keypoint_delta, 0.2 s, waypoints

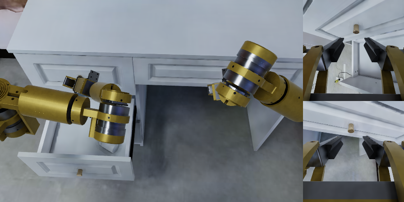R 239 710 506, 24 77 60, 96 -28 -3, 47. L -236 745 530, -44 70 56, 83 56 -4, 47. Camera 649, 0 84 54, 100 0 0

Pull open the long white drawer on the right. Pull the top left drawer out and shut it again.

R484495503498496509506491509 L518498507498495509494485508
